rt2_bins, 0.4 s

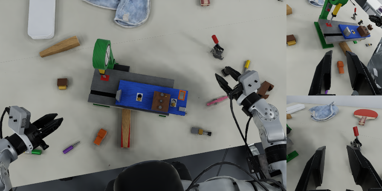R 309 -283 106, 90 36 -25, 36 -93 -5, 33. L 266 202 160, 46 -78 -41, -66 -62 43, 21. Camera 81 8 926, 25 -5 -97, -21 -98 0

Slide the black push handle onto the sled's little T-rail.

0 110 91 98 123 131 96 155 128 128 128 128 128 128 190
